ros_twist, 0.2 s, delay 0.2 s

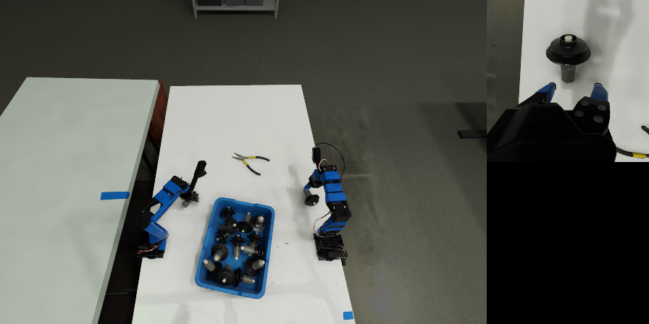R 207 -284 89, 1 1 -100, -25 97 1, 45. L 166 211 80, 4 -1 -100, -79 -61 -2, 46. Camera -183 9 954, 50 -2 -86, 1 -100 2

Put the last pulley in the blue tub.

right_twist: {linear: {x: 0.001, y: -0.003, z: -0.011}, angular: {x: -0.01, y: 0.06, z: 0.02}}
right_gripper: {position: 0.046}
left_twist: {linear: {x: -0.001, y: 0.001, z: -0.006}, angular: {x: 0.04, y: 0.07, z: 0.01}}
left_gripper: {position: 0.046}
